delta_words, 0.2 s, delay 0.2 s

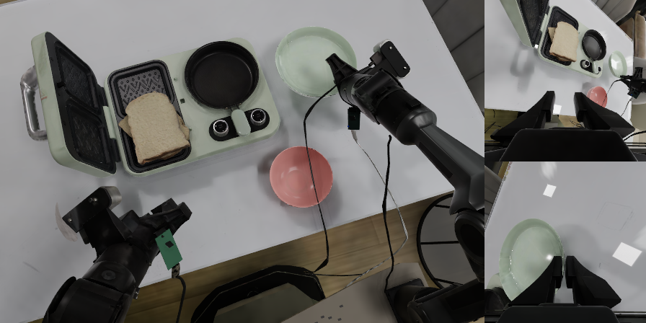R 228 677 361, 6 85 53, 64 37 -67, 4. L -128 547 69, 9 83 55, 81 -38 44, 30. Camera 763, 1 96 27, 100 -1 0

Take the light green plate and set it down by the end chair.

R right 6 down 14 away 8 tipaway 1 cw 1 close 4 L right 0 close 1
